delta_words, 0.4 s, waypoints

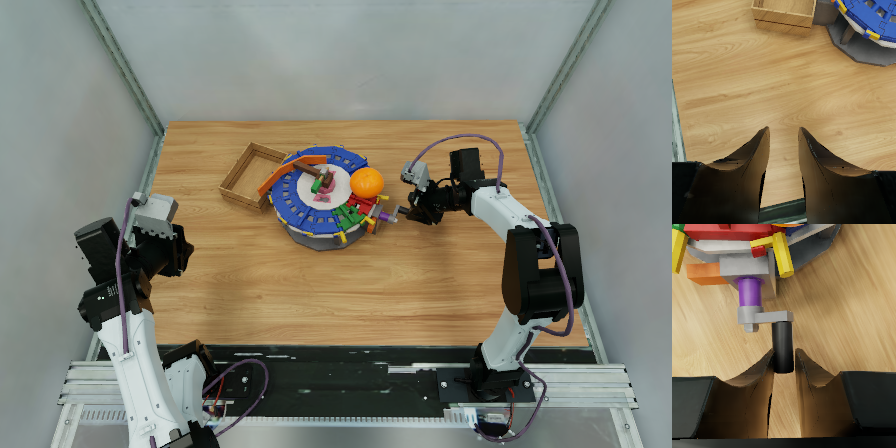R 173 859 528, -69 65 31, 41 0 91, 17. L -325 723 372, 20 54 82, 97 1 -25, 26. Camera 941, -2 86 50, 100 2 0

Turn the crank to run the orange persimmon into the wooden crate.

R right 3 down 48 near 26 tipnear 8 tipright 1 close 17 L right 0 tipaway 0 open 1
